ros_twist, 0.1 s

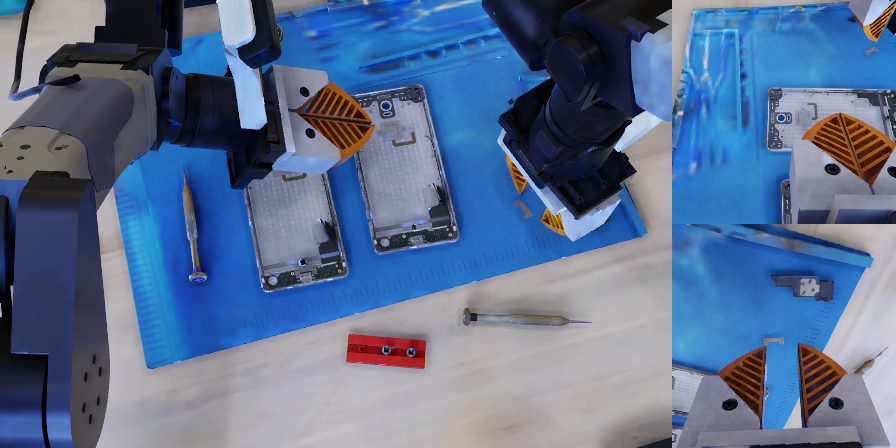R 252 -172 44, -1 0 -100, -95 -31 1, 25. L 348 -32 67, -9 -86 -51, -99 10 1, 0. Camera 28 71 771, 32 -9 -94, -27 -96 0

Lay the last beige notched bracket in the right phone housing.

right_twist: {linear: {x: 0.017, y: -0.002, z: -0.037}, angular: {x: 0.04, y: 0.00, z: 0.08}}
right_gripper: {position: 0.026}
left_twist: {linear: {x: 0.000, y: 0.000, z: 0.000}, angular: {x: 0.00, y: 0.00, z: 0.00}}
left_gripper: {position: 0.000}
